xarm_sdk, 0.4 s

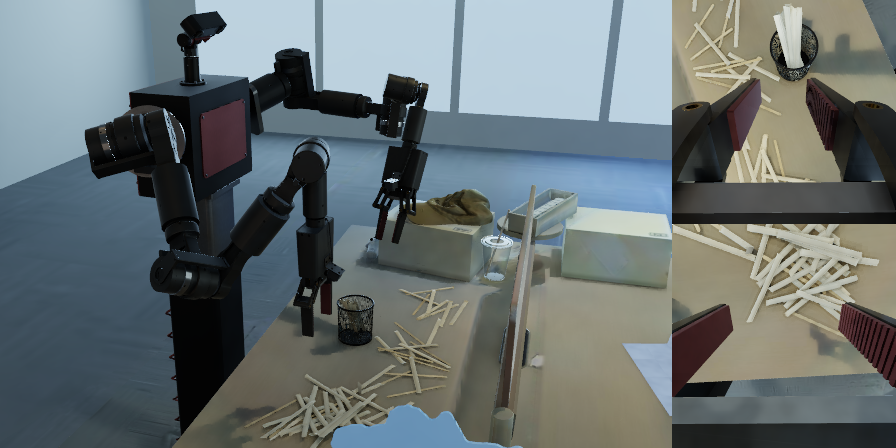R 446 -434 181, 0 2 -100, -1 -100 -2, 86. L 476 -42 236, -9 -43 -90, -95 30 -5, 40. Camera 943 -1675 885, -32 88 -34, 94 35 0
right.set_servo_cartesian([445.9, -433.7, 181.3, -178.8, -0.1, -0.7])
right.set_gripper_position(850)
left.set_servo_cartesian([475.7, -42.0, 236.1, -177.1, -26.0, -109.0])
left.set_gripper_position(401)

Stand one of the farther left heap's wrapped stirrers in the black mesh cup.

right.set_servo_cartesian([446.0, -433.9, 181.3, -178.8, -0.1, -0.7])
left.set_servo_cartesian([484.6, -26.2, 253.7, -176.5, -21.2, -110.6])
left.set_gripper_position(409)
